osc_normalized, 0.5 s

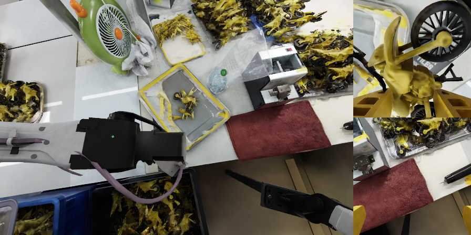R 280 -443 303, 47 -1 -88, 0 -100 1, 94. L 84 85 105, 10 -10 -99, -89 44 -13, 37. Camera 78 2 540, 24 13 -96, 23 -97 -7

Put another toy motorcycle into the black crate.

[0.000, 0.000, 0.000, 0.000, 0.000, 0.000, -1.00, -0.447, -0.124, -0.005, 0.027, 0.038, -0.007, 1.00]
